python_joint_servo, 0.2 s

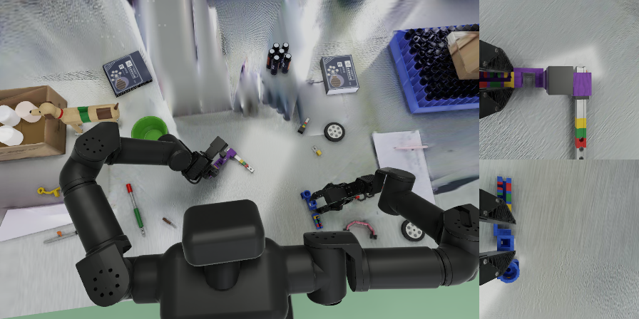R joints -25 -96 71 -108 -13 -19 44, 213 -331 61, -13 49 -86, 97 25 0, 35. L joints -96 28 -131 -107 119 27 34, 374 60 30, 19 -18 -97, -70 -71 -1, 20. Camera 43 -41 1224, 30 -1 -96, -4 -100 -1
right.servo_j([-0.439, -1.675, 1.232, -1.893, -0.221, -0.339, 0.769])
right.gripper.move(0.035)
left.servo_j([-1.681, 0.481, -2.282, -1.873, 2.084, 0.468, 0.585])
left.gripper.move(0.020)

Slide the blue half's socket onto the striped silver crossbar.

right.servo_j([-0.436, -1.663, 1.234, -1.895, -0.212, -0.326, 0.760])
right.gripper.move(0.032)
left.gripper.move(0.000)
